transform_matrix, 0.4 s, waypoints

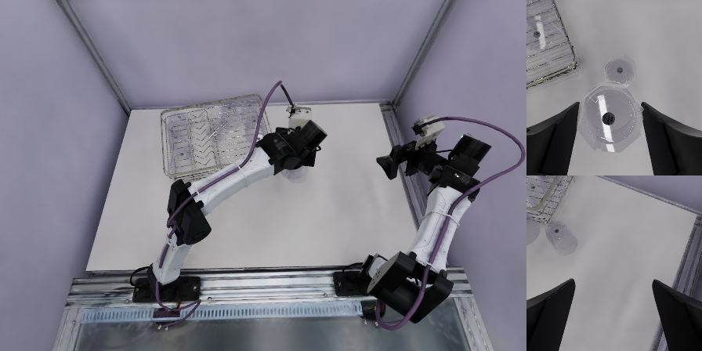R 298 -365 280, 85 41 -34, 44 -90 0, 90. L 351 -99 218, 74 -15 -65, -19 -98 0, 68. Camera -156 -6 947, 51 1 -86, -3 -100 -2
right matrix: 0.304 0.439 0.845 0.298 0.153 -0.898 0.412 -0.365 0.940 0.004 -0.340 0.280; gripper: 0.090
left matrix: 0.640 -0.190 0.745 0.351 -0.121 -0.982 -0.147 -0.099 0.759 0.004 -0.651 0.218; gripper: 0.068

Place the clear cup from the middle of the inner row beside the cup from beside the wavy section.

right matrix: 0.303 0.440 0.845 0.298 0.153 -0.898 0.413 -0.365 0.940 0.004 -0.340 0.279
left matrix: 0.634 -0.218 0.742 0.337 -0.137 -0.976 -0.170 -0.125 0.761 0.006 -0.648 0.196; gripper: 0.028
